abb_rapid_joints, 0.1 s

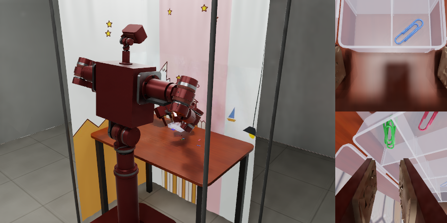R joints 155 -110 16 42 38 -54 8, 562 37 45, 42 35 -84, -79 60 -14, 15. L joints 19 100 -65 -22 -50 78 81, 559 160 21, -2 -53 -85, -100 9 -3, 64. Camera -1024 -1142 861, 72 60 -34, 64 -77 0
T_ROB_R: MoveAbsJ [154.9,-109.9,16.1,41.6,38.5,-53.8,8.5], vmax, fine, tool0;
T_ROB_R: g_MoveTo 14.7;
T_ROB_L: MoveAbsJ [19.0,100.3,-64.7,-22.2,-50.0,78.2,80.6], vmax, fine, tool0;
T_ROB_L: g_MoveTo 63.9;

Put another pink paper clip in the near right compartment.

T_ROB_R: MoveAbsJ [155.0,-108.5,17.1,45.0,37.8,-57.8,12.6], vmax, fine, tool0;
T_ROB_R: g_MoveTo 14.6;
T_ROB_L: g_MoveTo 51.2;
